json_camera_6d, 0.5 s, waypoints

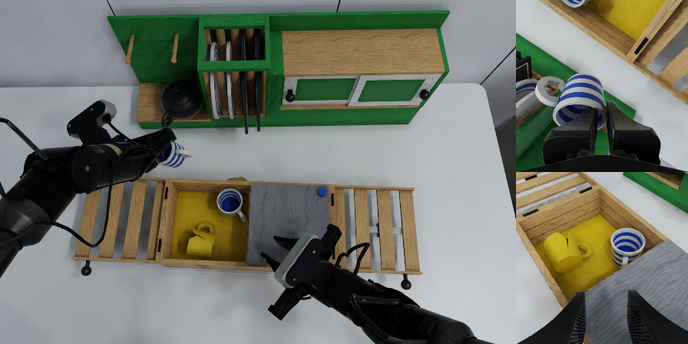R 26 130 663, -66 -29 69, 61 -74 27, 28. L -180 -27 691, 25 -11 96, -83 49 27, 8. Camera 799, 0 -35 -94
{"right": {"position": [0.026, 0.130, 0.663], "rotation": [-0.438, -0.604, -0.665, 0.610, -0.744, 0.274], "gripper": 0.028}, "left": {"position": [-0.180, -0.027, 0.691], "rotation": [0.499, 0.866, -0.030, -0.829, 0.488, 0.273], "gripper": 0.008}}

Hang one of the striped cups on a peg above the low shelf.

{"right": {"position": [0.026, 0.130, 0.664], "rotation": [-0.438, -0.605, -0.665, 0.610, -0.743, 0.274], "gripper": 0.028}, "left": {"position": [-0.188, -0.133, 0.697], "rotation": [0.849, 0.496, -0.180, -0.358, 0.793, 0.494], "gripper": 0.000}}
